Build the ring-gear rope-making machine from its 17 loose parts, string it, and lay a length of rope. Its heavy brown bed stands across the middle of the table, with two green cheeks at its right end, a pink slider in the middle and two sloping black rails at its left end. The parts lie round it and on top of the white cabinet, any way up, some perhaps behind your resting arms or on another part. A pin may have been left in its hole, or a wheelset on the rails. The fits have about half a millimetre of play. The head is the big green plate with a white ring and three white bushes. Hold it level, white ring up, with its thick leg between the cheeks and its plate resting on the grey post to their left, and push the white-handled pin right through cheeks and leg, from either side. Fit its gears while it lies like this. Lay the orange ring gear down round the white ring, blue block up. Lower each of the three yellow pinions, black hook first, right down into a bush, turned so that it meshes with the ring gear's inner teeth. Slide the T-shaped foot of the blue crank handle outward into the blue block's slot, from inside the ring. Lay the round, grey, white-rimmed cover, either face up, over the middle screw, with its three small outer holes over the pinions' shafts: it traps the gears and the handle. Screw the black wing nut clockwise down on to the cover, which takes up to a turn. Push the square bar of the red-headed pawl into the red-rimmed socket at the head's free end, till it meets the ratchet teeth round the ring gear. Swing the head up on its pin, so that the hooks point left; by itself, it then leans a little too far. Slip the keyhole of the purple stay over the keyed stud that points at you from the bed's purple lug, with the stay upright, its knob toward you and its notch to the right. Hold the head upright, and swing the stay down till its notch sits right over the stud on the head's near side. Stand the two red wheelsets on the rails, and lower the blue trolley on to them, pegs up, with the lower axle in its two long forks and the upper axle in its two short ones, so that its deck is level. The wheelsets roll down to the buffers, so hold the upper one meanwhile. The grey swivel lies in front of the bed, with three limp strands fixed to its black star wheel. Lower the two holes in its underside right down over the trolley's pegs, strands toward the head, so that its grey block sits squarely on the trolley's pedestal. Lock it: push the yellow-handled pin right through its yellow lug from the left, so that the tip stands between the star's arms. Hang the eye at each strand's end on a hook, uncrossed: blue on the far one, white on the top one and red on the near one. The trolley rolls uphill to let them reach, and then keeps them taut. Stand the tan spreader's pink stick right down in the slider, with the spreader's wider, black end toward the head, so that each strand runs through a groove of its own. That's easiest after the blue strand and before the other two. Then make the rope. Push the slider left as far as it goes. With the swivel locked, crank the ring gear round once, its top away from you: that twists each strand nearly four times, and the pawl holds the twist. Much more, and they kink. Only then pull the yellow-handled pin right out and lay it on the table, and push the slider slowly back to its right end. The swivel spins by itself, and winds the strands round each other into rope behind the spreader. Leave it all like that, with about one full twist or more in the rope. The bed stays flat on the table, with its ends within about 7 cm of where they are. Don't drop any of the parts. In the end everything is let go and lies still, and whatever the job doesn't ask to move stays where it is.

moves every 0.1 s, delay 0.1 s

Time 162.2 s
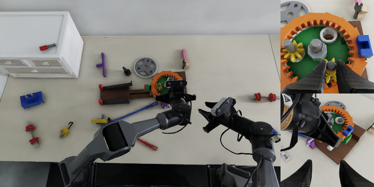C569 R553705315442558557571502571034 L527725342497571570600502503012

L500491501499486500490
L500490500500488500490
L500491499501495501490
L499491500502502500490
L500490500501504499490
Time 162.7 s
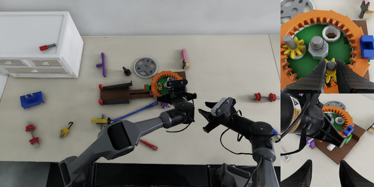C569 R553705315442558557571502571034 L527725342491572568599503510012

L500490500501504499490
L500490500
L500490500
L499490500
L499490500
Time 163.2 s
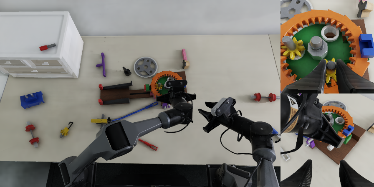C569 R553705315442558557571502571034 L527725342493572569600502507012

L500491500
L500494500
L499497500
L500498500
hold
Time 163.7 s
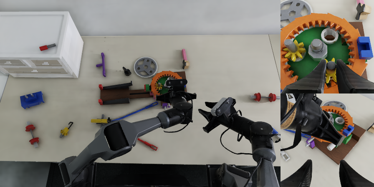C569 R553705315442558557571502571034 L527723342494572569600501507012

hold
L500501500
L500504500
L500506500
L500508500
L500508500
L500508500
L500507500
L500507500
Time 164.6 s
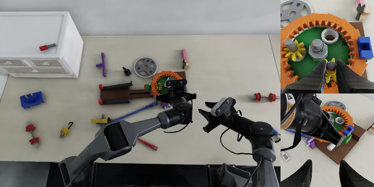C569 R553705315442558557571502571034 L527723342494572569600501507012

L500507500
L500506500
L500505500
L500503500
hold
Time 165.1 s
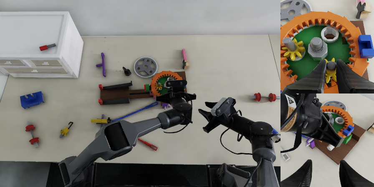C569 R553705315442558557571502571034 L527725342494572569600502507012

hold
hold
L500500500500500500514
L500500500500500500510
L500500500500500500507
hold
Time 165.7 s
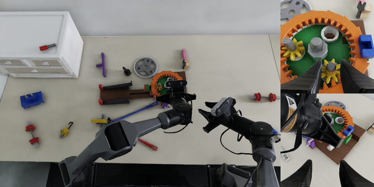C569 R553705315442558557571502571034 L527725342494572569600502507023

hold
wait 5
L501489489500500500521
L502478478500500500521
L493459478497503499511
L483445482495506497500
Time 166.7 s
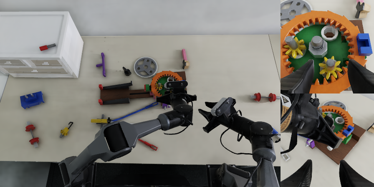C569 R553705315442558557571502571034 L527722339495572570600502506043

L473439490493509497500
L467439495493511496500
L462456501494510500500
L460472504494510503500
L461484506495509505500
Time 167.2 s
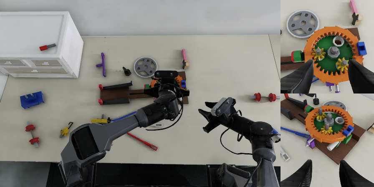C569 R553705315442558557571502571034 L515699337505577564600498495043

L461494507495508507500
L461499508495507508500
L460503509495507509500
L473502505496506506500
L474505504496505506500
